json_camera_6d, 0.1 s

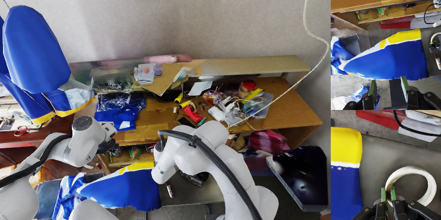R -19 427 1186, 1 67 75, 91 -31 26, 10. L -295 229 903, 1 53 85, 100 -6 3, 48. Camera 1079, -1 -67 -75
{"right": {"position": [-0.019, 0.427, 1.186], "rotation": [-0.404, -0.679, 0.612, 0.914, -0.310, 0.259], "gripper": 0.010}, "left": {"position": [-0.295, 0.229, 0.903], "rotation": [-0.071, -0.843, 0.533, 0.997, -0.064, 0.031], "gripper": 0.048}}

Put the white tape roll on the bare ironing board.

{"right": {"position": [-0.019, 0.428, 1.188], "rotation": [-0.405, -0.678, 0.613, 0.914, -0.307, 0.265], "gripper": 0.000}, "left": {"position": [-0.295, 0.229, 0.903], "rotation": [-0.070, -0.843, 0.533, 0.998, -0.063, 0.032], "gripper": 0.048}}
